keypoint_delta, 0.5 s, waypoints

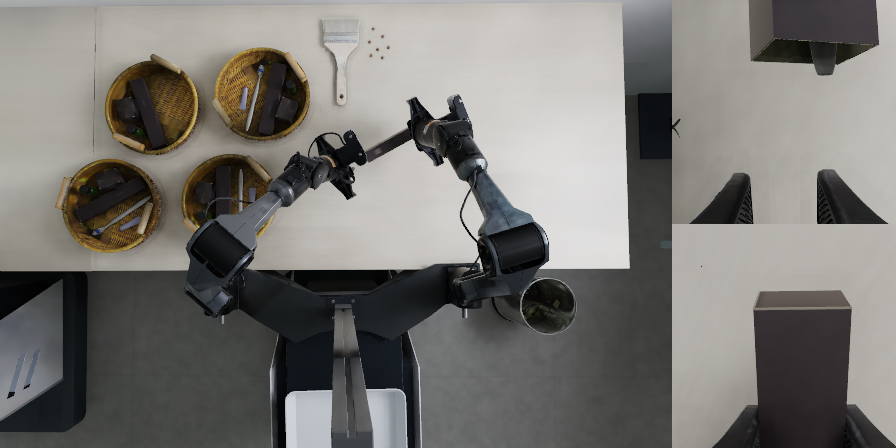R 183 1050 269, -16 94 30, 44 34 -84, 27. L 17 1085 191, 39 90 21, 46 1 -89, 24. Camera 1146, -1 100 4, 100 1 0

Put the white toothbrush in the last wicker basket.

R496484500520501506516498514 L507529504496499509505499491
